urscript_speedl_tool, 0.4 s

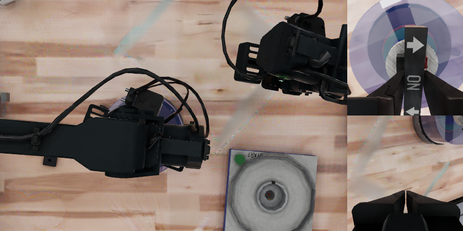R 153 617 69, -32 94 9, -94 -33 13, 0. L -60 690 -38, 0 100 0, 93 0 -36, 18. Camera 856, 0 100 0, 100 0 0

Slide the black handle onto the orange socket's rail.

speedl(in_tool([0.000, 0.000, 0.000, 0.00, 0.00, 0.00]), a=5) # right
rq_move(255) # right
speedl(in_tool([-0.001, 0.000, -0.005, 0.00, -0.01, -2.07]), a=5) # left
rq_move(255) # left
